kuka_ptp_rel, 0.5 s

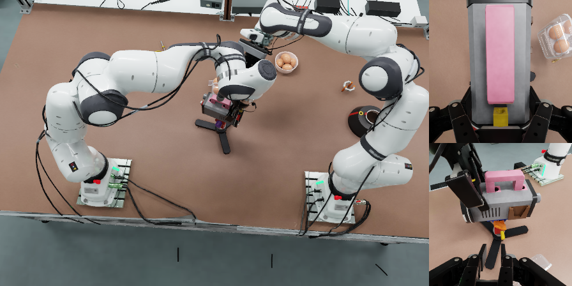R joints -3 31 44 -98 19 102 -119, 381 -74 245, -62 34 -71, 48 88 1, 26. L joints -54 24 -18 -91 17 102 -148, 248 -37 235, 10 26 -96, 93 -36 0, 75. Camera -302 10 1276, 36 1 -93, 6 -100 1

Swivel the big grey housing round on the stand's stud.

L: PTP_REL {A1 -0.25, A2 -0.24, A3 0.41, A4 -0.26, A5 -0.22, A6 0.12, A7 0.19}
L: GRIP(34.8)
